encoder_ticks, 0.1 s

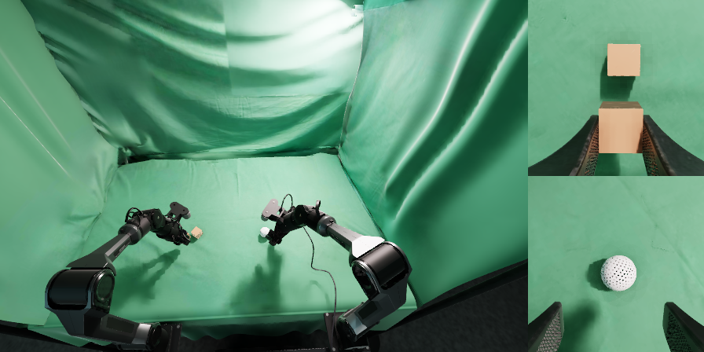R joints 25 95 -55 31 33 -56, 312 -90 96, 27 41 -87, 83 -55 0, 71. L joints -6 90 -52 -9 41 37, 313 249 77, 26 -20 -95, -57 -82 2, 29. Camera -109 -34 896, 65 -3 -76, -6 -100 -1
2332,3124,1422,2396,2425,1406,71,1977,3077,1452,1949,2511,2464,29

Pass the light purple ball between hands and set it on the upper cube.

2330,3122,1429,2393,2427,1414,72,1974,3076,1454,1955,2504,2459,25
